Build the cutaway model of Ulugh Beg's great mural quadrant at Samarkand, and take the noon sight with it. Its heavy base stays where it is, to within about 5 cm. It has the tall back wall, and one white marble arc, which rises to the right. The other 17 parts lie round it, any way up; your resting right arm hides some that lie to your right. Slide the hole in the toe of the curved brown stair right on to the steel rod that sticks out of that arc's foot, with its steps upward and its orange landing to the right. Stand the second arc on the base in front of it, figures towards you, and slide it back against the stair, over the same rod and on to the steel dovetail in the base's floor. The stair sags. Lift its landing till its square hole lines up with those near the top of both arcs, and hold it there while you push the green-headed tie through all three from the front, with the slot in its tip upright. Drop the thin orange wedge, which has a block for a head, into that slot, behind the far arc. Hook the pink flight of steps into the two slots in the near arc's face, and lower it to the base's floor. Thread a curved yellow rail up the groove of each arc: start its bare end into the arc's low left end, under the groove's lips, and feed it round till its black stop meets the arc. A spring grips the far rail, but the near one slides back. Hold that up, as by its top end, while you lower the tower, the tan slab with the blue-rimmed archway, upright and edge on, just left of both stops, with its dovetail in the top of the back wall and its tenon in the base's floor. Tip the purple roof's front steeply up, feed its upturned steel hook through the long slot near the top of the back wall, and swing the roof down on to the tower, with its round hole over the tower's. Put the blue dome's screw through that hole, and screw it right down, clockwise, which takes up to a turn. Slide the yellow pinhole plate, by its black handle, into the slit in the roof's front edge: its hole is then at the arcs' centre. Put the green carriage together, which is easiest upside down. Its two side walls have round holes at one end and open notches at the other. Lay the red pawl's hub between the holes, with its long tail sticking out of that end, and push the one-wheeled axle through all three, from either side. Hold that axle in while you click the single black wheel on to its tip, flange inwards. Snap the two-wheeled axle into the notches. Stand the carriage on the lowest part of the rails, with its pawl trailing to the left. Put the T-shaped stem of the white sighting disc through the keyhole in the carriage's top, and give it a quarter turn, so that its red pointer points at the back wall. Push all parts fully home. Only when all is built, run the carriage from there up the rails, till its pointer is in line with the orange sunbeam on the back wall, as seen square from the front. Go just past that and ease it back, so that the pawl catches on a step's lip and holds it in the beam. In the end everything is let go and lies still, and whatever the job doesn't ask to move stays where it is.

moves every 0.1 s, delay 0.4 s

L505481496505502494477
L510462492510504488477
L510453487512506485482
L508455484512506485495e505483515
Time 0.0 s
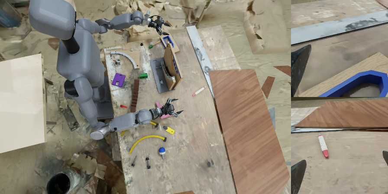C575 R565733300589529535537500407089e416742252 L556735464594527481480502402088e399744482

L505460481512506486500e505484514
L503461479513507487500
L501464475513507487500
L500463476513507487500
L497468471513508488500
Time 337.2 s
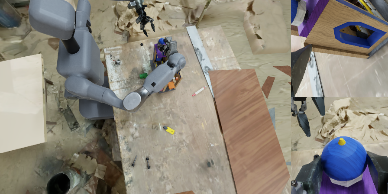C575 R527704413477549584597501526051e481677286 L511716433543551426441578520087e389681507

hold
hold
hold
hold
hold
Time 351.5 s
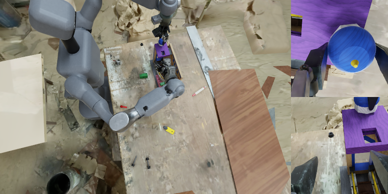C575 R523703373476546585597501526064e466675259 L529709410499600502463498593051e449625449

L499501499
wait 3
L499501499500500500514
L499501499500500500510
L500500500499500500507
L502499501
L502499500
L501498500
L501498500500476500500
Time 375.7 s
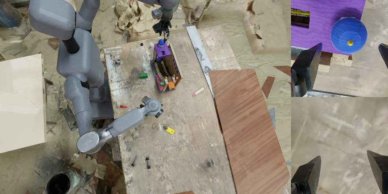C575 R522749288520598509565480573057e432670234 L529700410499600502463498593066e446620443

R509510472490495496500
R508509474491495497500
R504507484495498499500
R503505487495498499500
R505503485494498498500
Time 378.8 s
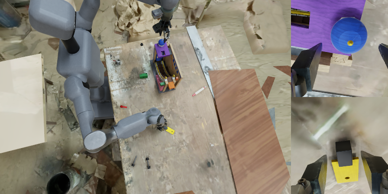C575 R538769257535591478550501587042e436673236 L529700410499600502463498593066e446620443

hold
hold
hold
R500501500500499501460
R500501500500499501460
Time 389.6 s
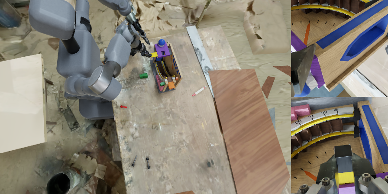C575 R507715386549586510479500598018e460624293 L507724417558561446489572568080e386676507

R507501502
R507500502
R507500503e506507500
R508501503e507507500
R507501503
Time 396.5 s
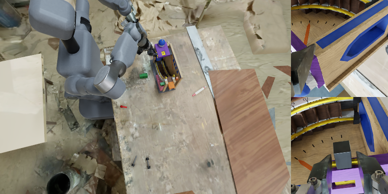C575 R517714388550586510479500598031e464628295 L507724417558561446489572568080e386676507

R500500500500500500483
R500500500500501500483
hold
hold
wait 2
R501500500
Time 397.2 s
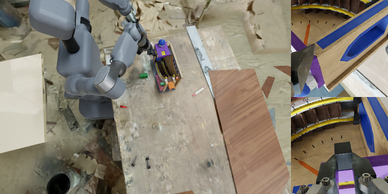C575 R517715388550586510479500598018e464628295 L507724417558561446489572568080e386676507

R502500500
R502500500
R503500500
R503500500
R504500500
R504500500
R503500500
R500500500
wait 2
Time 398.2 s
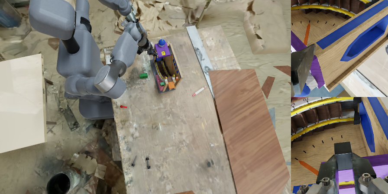C575 R517715388550586510479501598018e464628296 L507724417558561446489572568080e386676507

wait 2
R501500500500500500514
R500500500500500500514
R500500500500500500512
R500500500500500500505
hold
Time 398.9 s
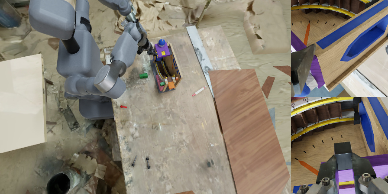C575 R517715388550586510479500598018e464628296 L507724417558561446489572568080e386676507

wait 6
R495491499 L499507496504507499508
R489481497 L497515491508514499508
R490471489502499501500 L497517490509515499506
R494468481505500502500 L498513490508513499500
R498472479505501502500 L498509492506510499500
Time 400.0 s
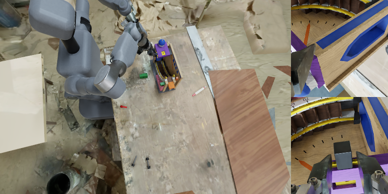C575 R517714388549586510480501598031e463627294 L507725416557561445492571570081e388675507

R500477476506500503500 L498507492506509498500
R502479472508500504500 L497505490506510498500
R504478468510501504500 L496504488506511498500
R502484478507501502500 L499503493504507498500
R500486478507500502500 L499503493504507498500
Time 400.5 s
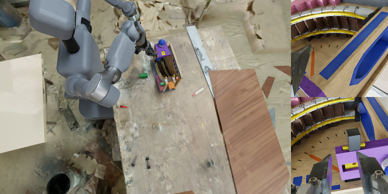C575 R513702380545588515478494597031e457627282 L505731411546567442511561579087e396667506

R498485473508499503500 L497503490505509498500e513482494
R500481466510500503500 L496503487505510498500e516478492
R500486477507500501500 L498503494504506498500
R500492491503501500500 L497504491506509497500
R499497499 L494504484508514496500
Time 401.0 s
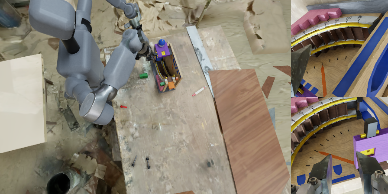C575 R514695366540588527479480596031e451632266 L503732405539570441526553580087e402662504

L493505479509517496500e525472484
L493506480508517496500e525469481
L493507483509516496500
L494508484509516496500
L493508483508517495500
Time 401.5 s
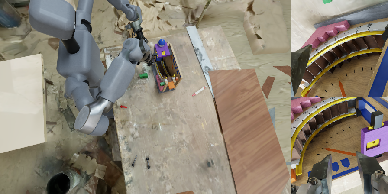C575 R513692361539586532480474594031e446637257 L500735398531575441546542578087e411653499

Re503504499 L493509483508517496500e523471473
Re503505499 L493510483508517496500e523465467
L495510487509517495500
L495511488508516495500
L496511486508516495500e521480470
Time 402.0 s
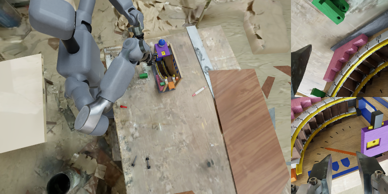C575 R514691361539586532480474595031e447637257 L496739389519581445571527565087e422642490

L496512485508517496500e521479465
L498513489508517495500
L502512490507515495500
L501510489506514496500e516491474
L502507490504511496500e512491477
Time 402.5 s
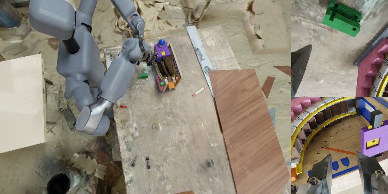C575 R513691361539586532480474594031e447638257 L493745383511588453590512543087e433631475

L503506495503508497500
L503505496503506497500
L504505495503506497500
L503505494503507498500
L503505494502507498500
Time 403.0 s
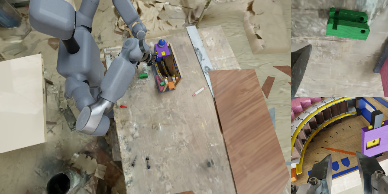C575 R514691361539586532480474595031e447638257 L494749379508591460598502522087e441627464

L503503495501505498500
L501501497
hold
hold
hold
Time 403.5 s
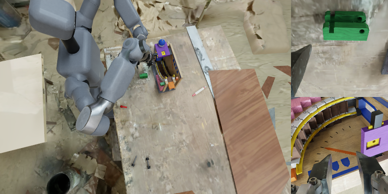C575 R514691361539586532480474595031e447638257 L495752377507593463599497512087e444626459

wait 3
L500512493
L500522488500499500500
L498520489
L499516492
L501514492
L500515493e511514502
L500510495e508513505
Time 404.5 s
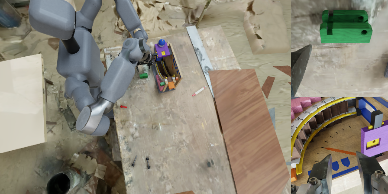C575 R514691361539586532480474595031e447638257 L495758373507593463599497512087e448629456

L500508497
L501507497
L501507498
L501507497
L501507497
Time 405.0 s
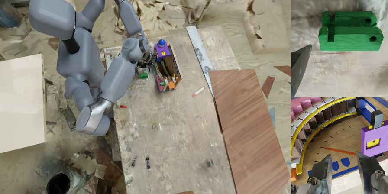C575 R514691361539586532480474595031e447638257 L495763370507592463599497512087e453634455

L501507497e504509504
L501504498e502507506
L501501500
hold
hold
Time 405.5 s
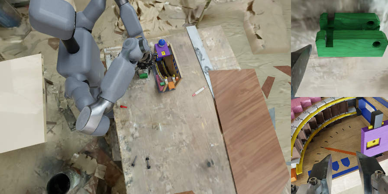C575 R514691361539586532480474595031e447638257 L496767369507593463599497512087e455636455

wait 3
L500500501499500499460
L500500500499500499460
L498500500500500500460
L498501500500500501460
L498501500500500501460
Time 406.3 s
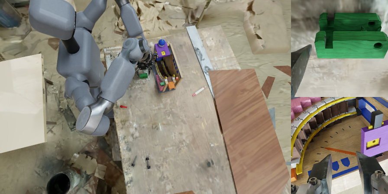C575 R514691361539586532480474595031e447638257 L496767369508592462599496512079e456638456

L499501500500500500460
hold
L498501500
L498501500
L498501500
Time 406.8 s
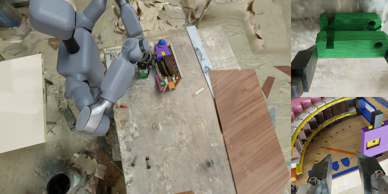C575 R514691361539586532480474595031e447638257 L496767369508592462599496512070e455638456

L498501500
L498501500
L498501500
L498501500
L498501500
L498490500
L498479500500499501490
L499478504498492504490
L498483506496486508490
L496491508496484510490
L497493507496484509490e492495507
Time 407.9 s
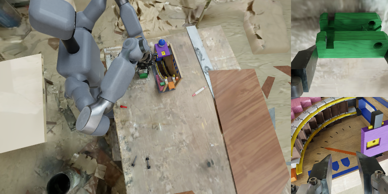C575 R514691361539586532480474595031e447638257 L495764369508592462599497513070e454637458

L496494505495485509490e492494504
L497495506496485510490
L497496505496484511490
L498497504495484510490
L497498503495485510490e496496501
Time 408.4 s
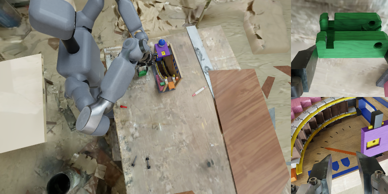C575 R514691361539586532480474595031e447638257 L492758371503590457591515538070e450635463

L495500502495486512490e497493496
L497498502496486511490
L499499502496485511490
L497499501495485512490
L496500501495486513490e500497497
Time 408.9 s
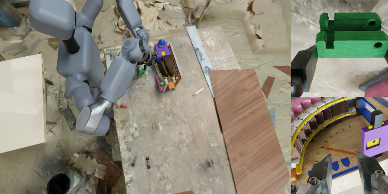C575 R514691361539586532480474595031e447638257 L489757371498586449573537558070e447635465

L496501501495486513490e501495493
L498500501496486512490
L498501501496487512490
L497501500495487513490
L497502500495487514490
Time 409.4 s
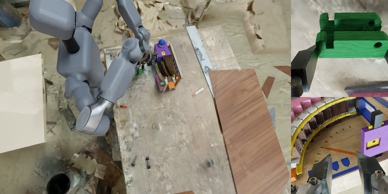C575 R514691361539586532480474595031e447638257 L487756371494580440545556570070e447635466

L496502500496487514490e503499494
L496503500496487513490e504498492
L496503501496488513490
L495503501495488514490
L496503500495487515490
